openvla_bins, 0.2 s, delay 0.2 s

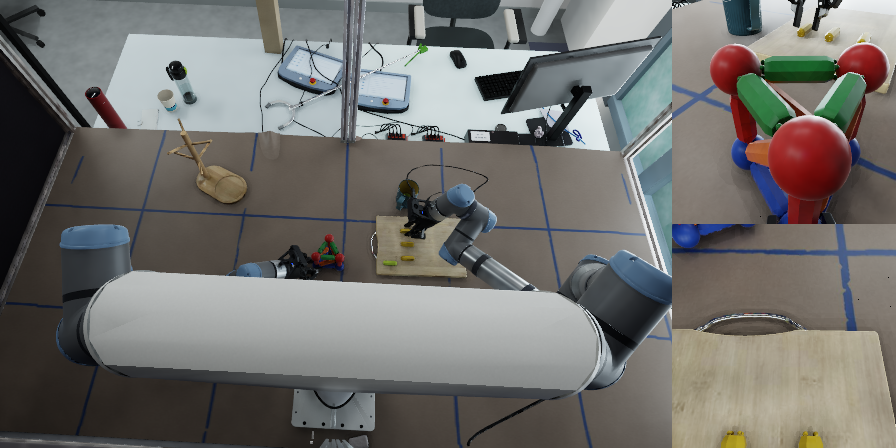R 273 22 1602, -43 38 82, 3 -90 43, 35. L -72 151 1558, 68 -4 73, 46 80 -38, 34. Camera 1489, 1 -44 -90

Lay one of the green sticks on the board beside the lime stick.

96 134 106 127 139 122 104 128 128 128 128 128 128 1
